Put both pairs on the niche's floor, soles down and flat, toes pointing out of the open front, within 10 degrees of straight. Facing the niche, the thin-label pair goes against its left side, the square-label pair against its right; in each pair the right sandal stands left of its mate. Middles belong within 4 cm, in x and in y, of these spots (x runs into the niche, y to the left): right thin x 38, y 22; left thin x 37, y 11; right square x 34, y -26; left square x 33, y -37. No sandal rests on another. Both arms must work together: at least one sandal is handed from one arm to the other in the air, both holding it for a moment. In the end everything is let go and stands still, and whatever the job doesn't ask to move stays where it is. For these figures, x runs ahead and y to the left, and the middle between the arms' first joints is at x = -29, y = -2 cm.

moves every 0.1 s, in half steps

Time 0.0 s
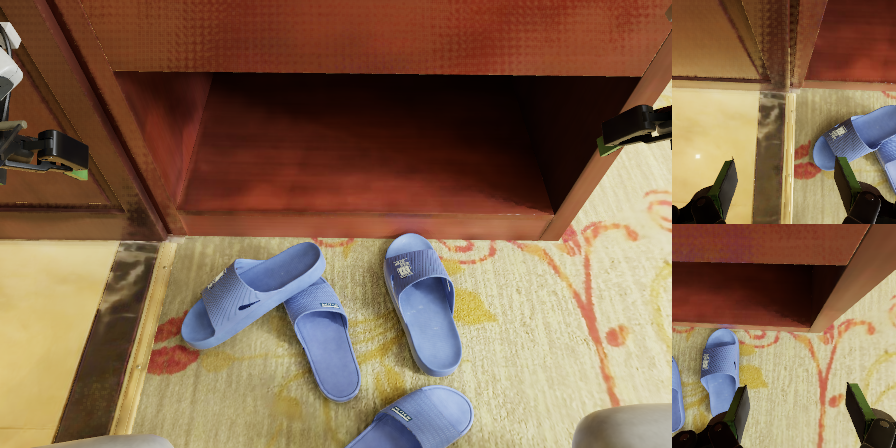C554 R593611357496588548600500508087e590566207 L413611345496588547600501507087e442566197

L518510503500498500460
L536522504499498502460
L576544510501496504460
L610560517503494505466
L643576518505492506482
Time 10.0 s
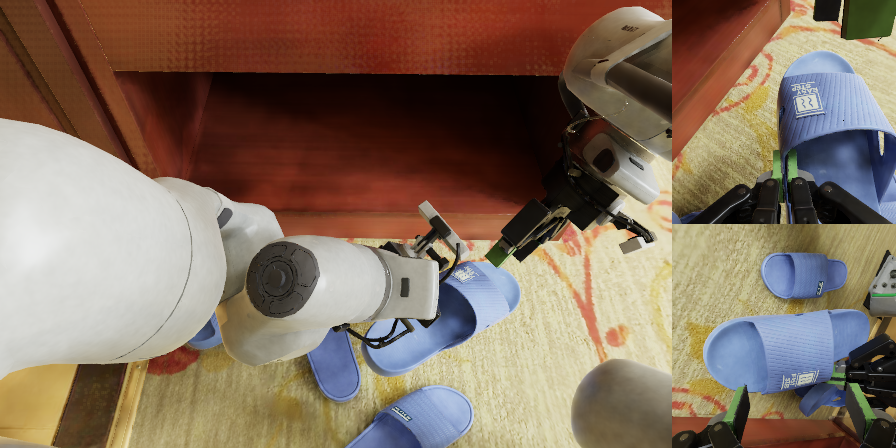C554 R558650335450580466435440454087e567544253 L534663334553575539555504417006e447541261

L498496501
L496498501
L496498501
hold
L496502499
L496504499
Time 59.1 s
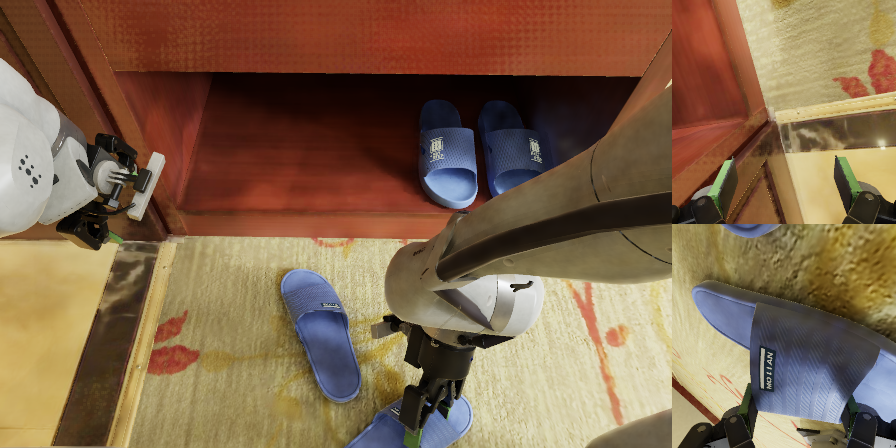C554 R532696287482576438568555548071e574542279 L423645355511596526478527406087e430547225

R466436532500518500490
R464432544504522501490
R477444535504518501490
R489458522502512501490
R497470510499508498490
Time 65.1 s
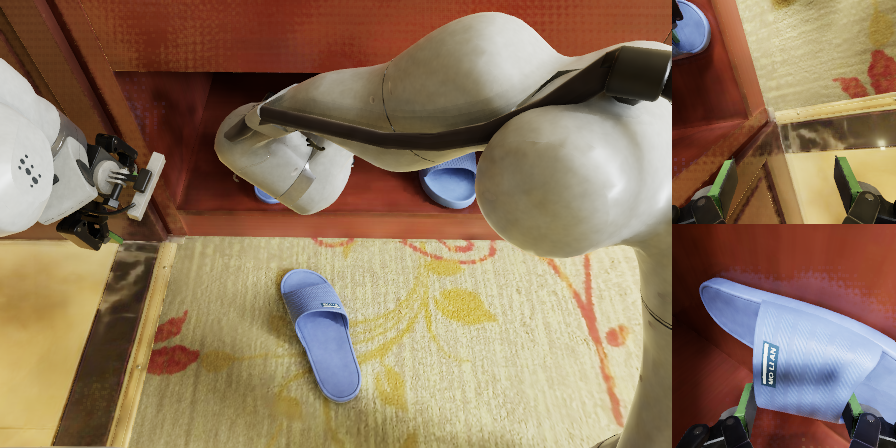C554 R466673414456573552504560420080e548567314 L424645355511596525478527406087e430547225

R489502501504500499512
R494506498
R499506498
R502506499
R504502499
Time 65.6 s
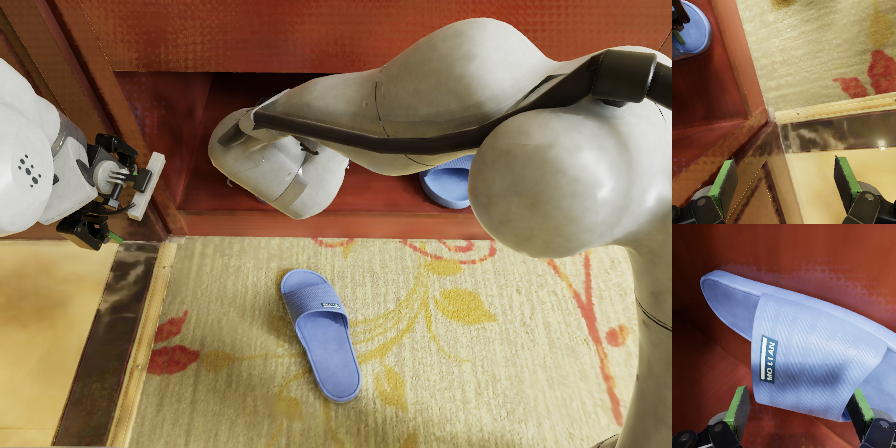C554 R464674414457572554504561421086e547569314 L424645355511596525478527406087e430547225

R504498499
R504498499
R504498499
R504500499
hold
hold
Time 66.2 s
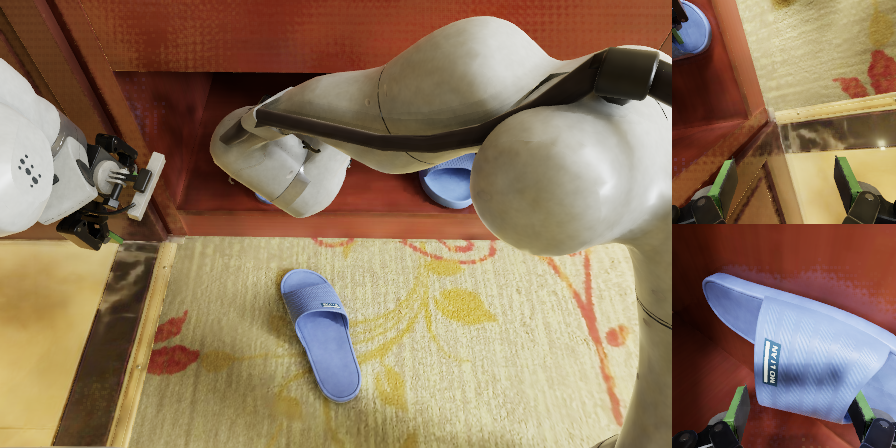C554 R465674415457572554504561421086e547569315 L424645355511596525478527406087e430547225

R499500496
R499500496
R499500496
R499500496
R499500496
R499500496
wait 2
R507488490 L482500499
R514476481 L463500498
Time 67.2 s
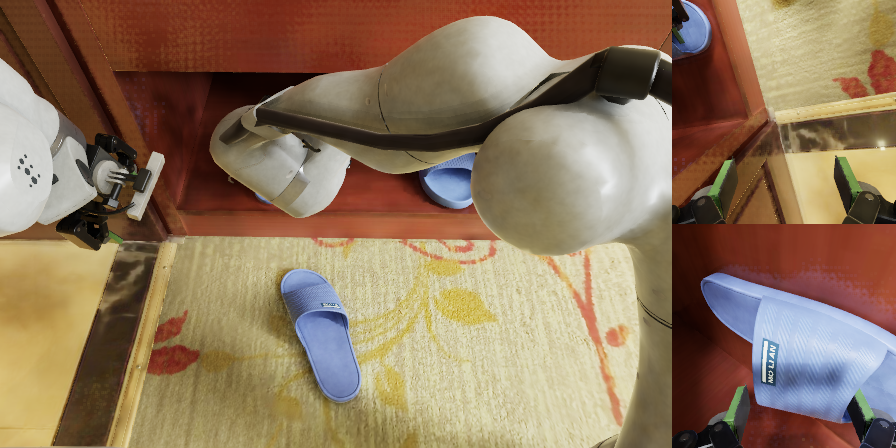C554 R464674414456572553504561421086e547568314 L423645355511596526479527406087e430547225

R516468467499498498500 L430500496
R520462454499496496500 L402502493
R519458426499480489500 L398502491
R517458405497466482500 L404504493496502505500
R516466386495446476500 L435506496496502507500
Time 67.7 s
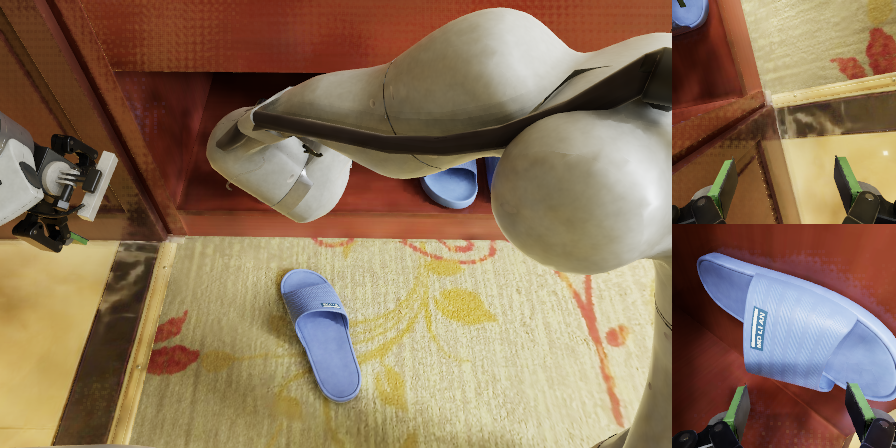C554 R464670405455575549515560422086e549562308 L410644354514595527481530406087e429547225

R516474373496434472500 L459508498495504509500
R513490368498426470500 L475510499495504509500
R513506370499422468500 L480510496495504509500
R510522378500418471500 L480508496495504509500
R506532385501418473500 L480506496495504509500
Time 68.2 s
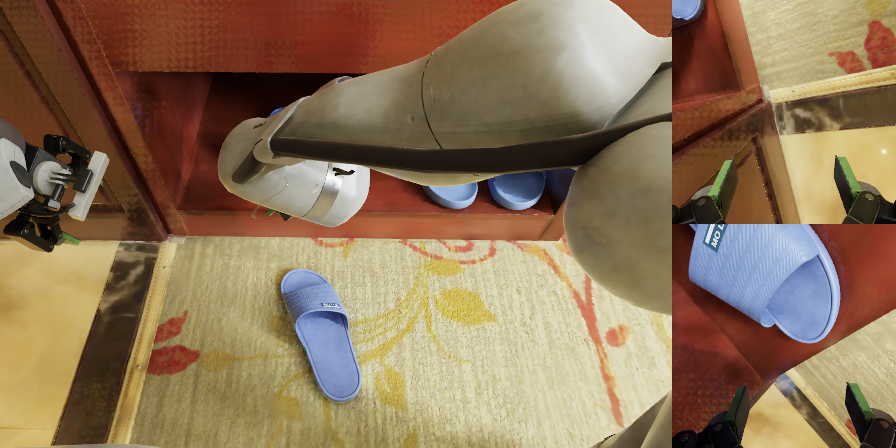C554 R462670383450583525558554439086e554554298 L408645354513596526480529406087e429546227

R501538394502416478500 L482506497498504508500
R498542399504416480500 L486504498498502506500
R498544406505416483500 L492502498
R500548413504416485500
R501552419504416485500
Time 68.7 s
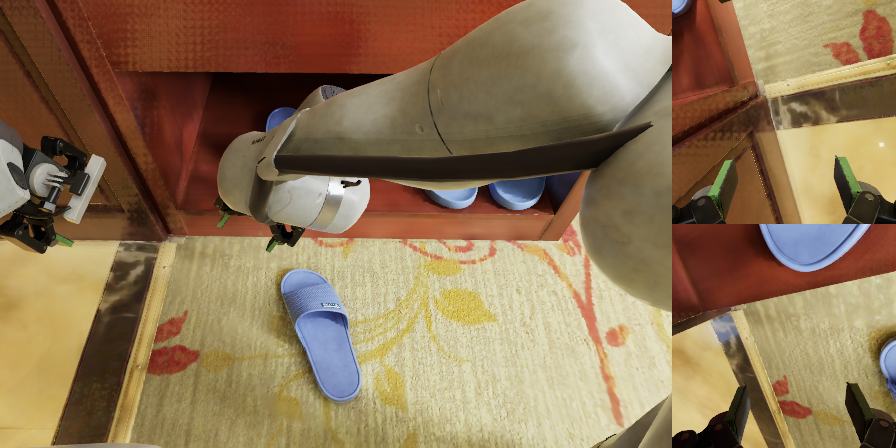C554 R458677363451587500586548481086e555553298 L406645354511596525478527406087e429546228

R501558425504414487500
R500562435503414488500
R497562445503414490500
R498558456500414494500
R500556463500412494500
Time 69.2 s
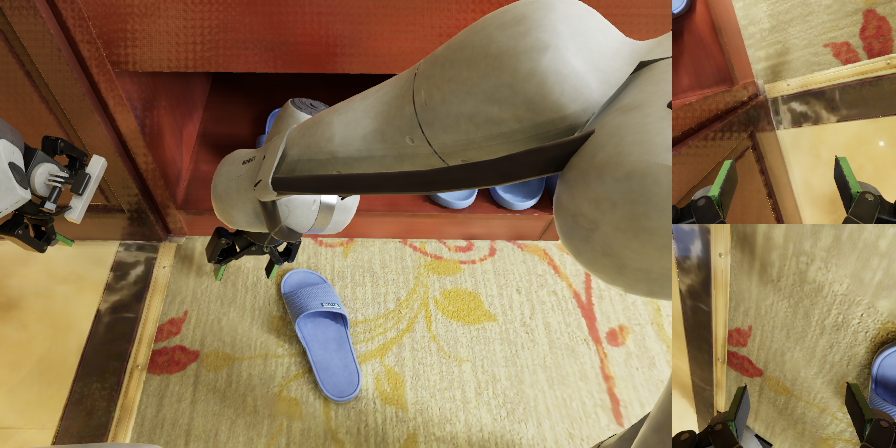C554 R458686348462590477584544532086e553556302 L406645354511596525478527406087e430546228

R506552473497412495500
R511548478497412495500
R517542486495412494500
R523536492495412494500
R530528503493412494500
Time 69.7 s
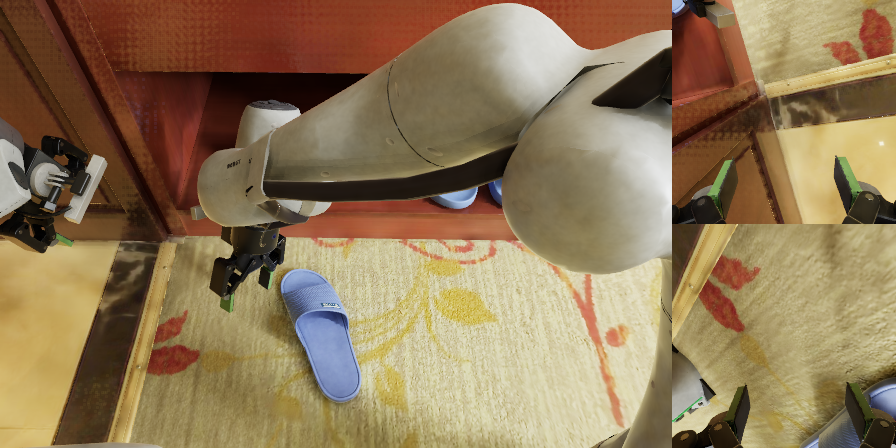C554 R460691341481589459553544572086e549563309 L406645354511596525478527406087e430546228

R539522509492412493500
R548514520490412493500
R554508528490414493500
R566498540490416491500
R574490546489416488500
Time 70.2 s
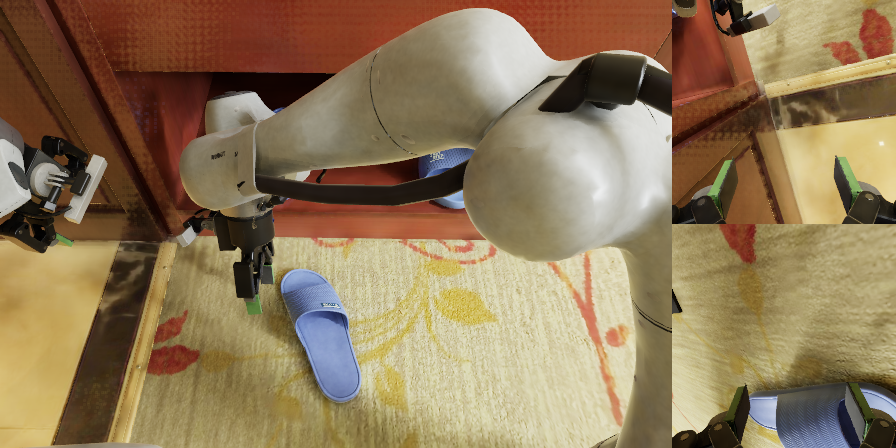C554 R468691341509586450506550586086e545570314 L406645354511596525478527406087e430546228

R581482552489422487500
R581478557491430487500
R572488552493448488500
R562498545498462487500
R546506536499478487500
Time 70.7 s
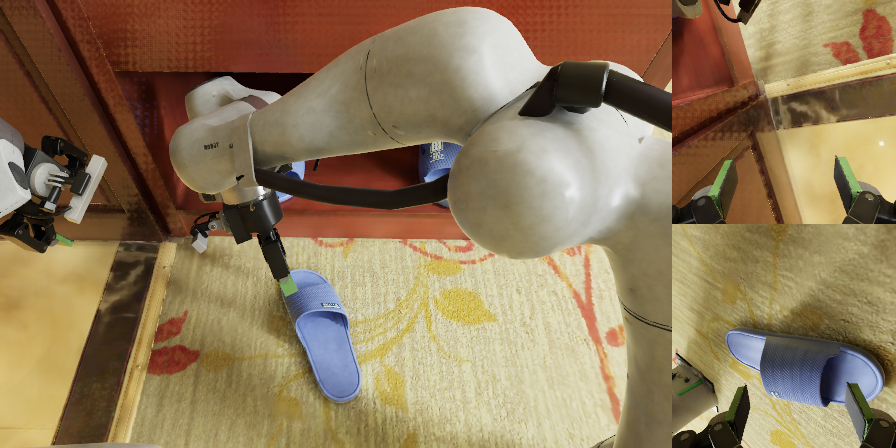C554 R479686346530582452475556579086e544573317 L406645354511596525478527406087e430546228

R531510528503488490500
R524510526503494490500
R522510525505496491500
R522510525505498489500
R521510523505498489500
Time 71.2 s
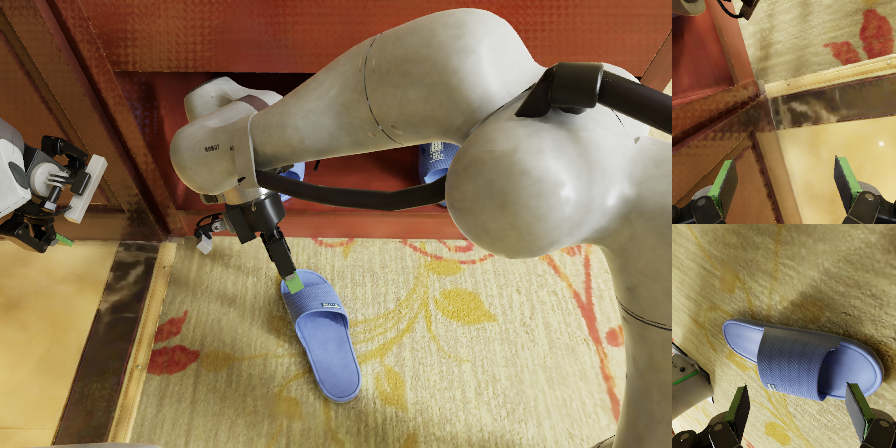C554 R481686348533582453472556578086e544574317 L406645354511596525478527406087e430546228

R515508519505500491500
R509506513504502495500
R502504507
R502500501
hold
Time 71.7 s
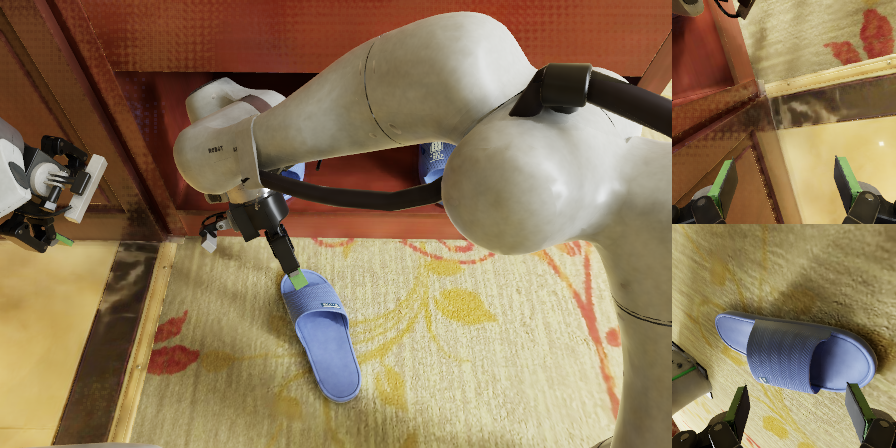C554 R482688350535582454474556579086e543576319 L406645354511596525478527406087e430546228

R501496498
hold
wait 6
R512508489
R521518477501498502500
R527530470
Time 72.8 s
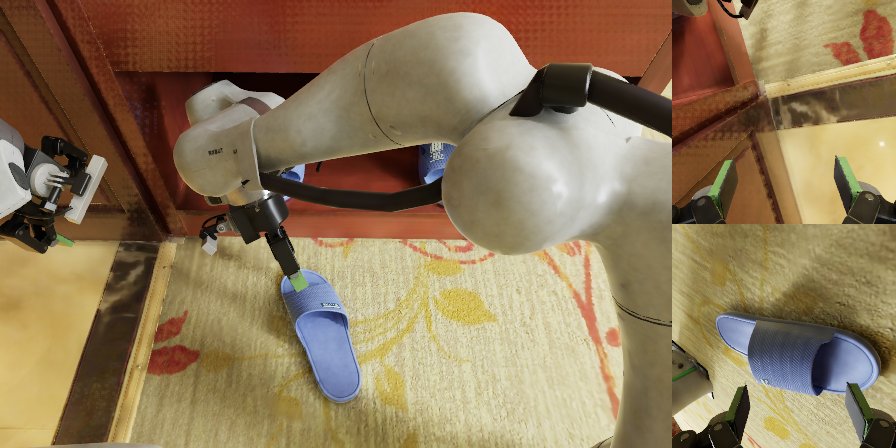C554 R483689349535581454474556578087e544576319 L406645354511596525478527406087e430546227

R528540467
R528536469
R525532472
R521520477
R518510480
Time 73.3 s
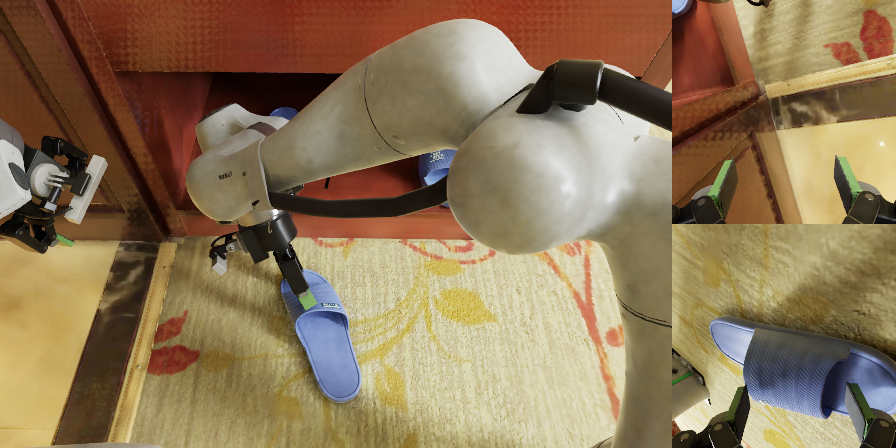C554 R486695344536581454474557578087e544574318 L406645354511596525478527406087e430546227

R516502480
R514496479
R512498479
R512500481
R512510481
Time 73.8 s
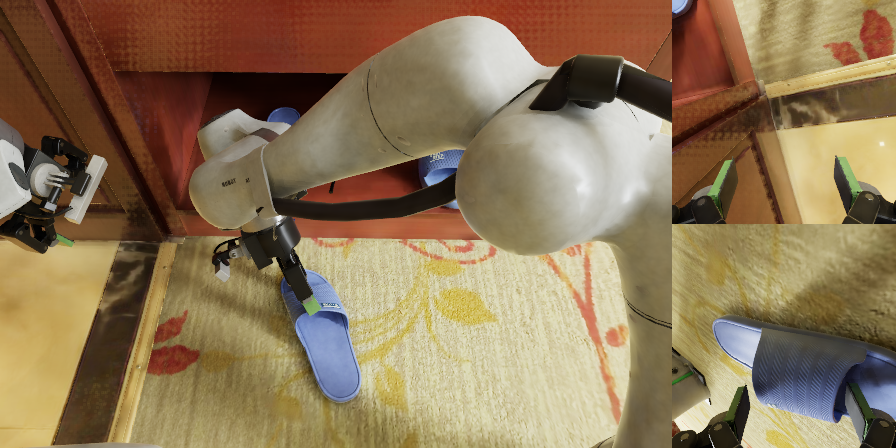C554 R488695341536581454473556578087e545572317 L406645354511596525478527406087e430546227

R514516481
R514522481
R514524481
R511520484
R510516488
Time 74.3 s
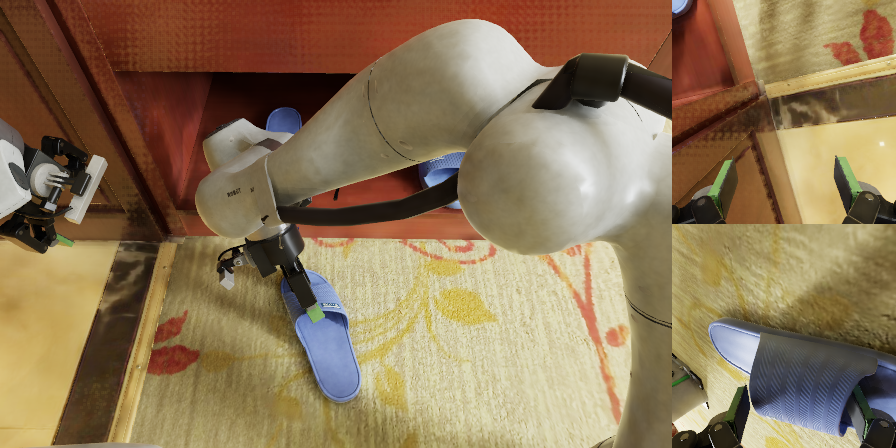C554 R489698340536581455473556578087e545572317 L406645354511596525478527406087e430546227

R510512488
R510512488
R510510488
R510510488
R510510488499502504460
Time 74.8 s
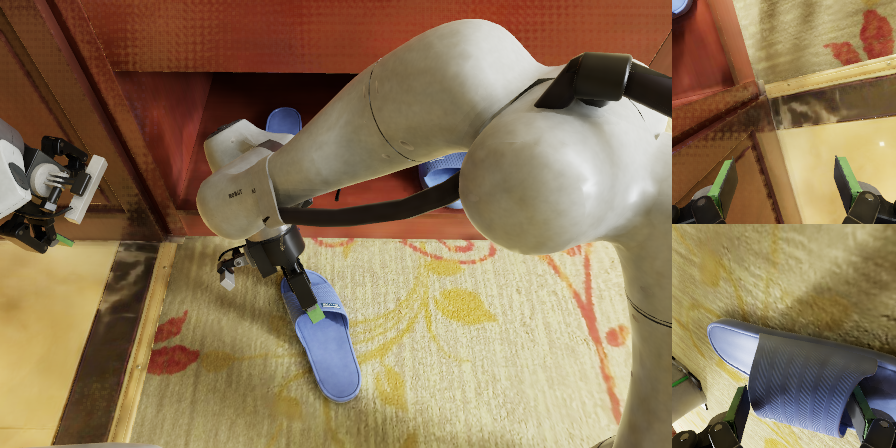C554 R489698340535582455472555579086e546571316 L406645354511596525478527406087e430546227

R510510488499502502460
R510508488498502501460
R511512484496502499460
R506510487496502499460
R506510487496500499460
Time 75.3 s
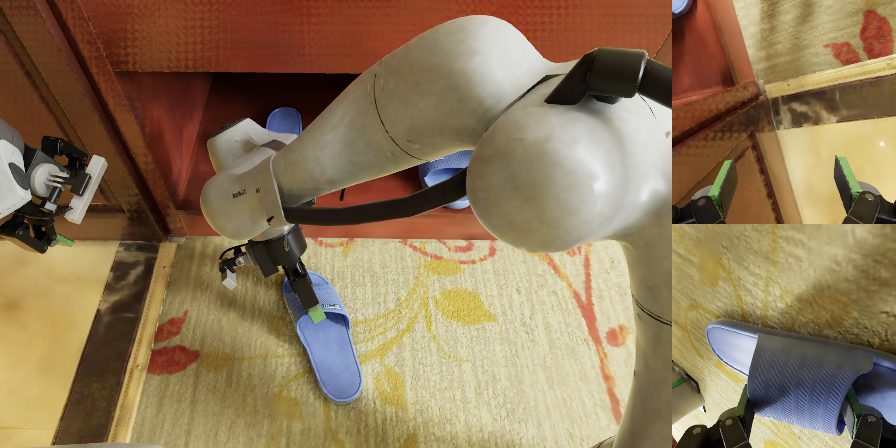C554 R489698340534583456472554579076e547570316 L406645354511596525478527406087e430546227

R506510487
R506510487
R506510487
R506510487
R506510487
R506510487
R506498487
R506484487
R505470483500508500490
R503454482504516501490
R495444480509532505490
R486434483517544507490
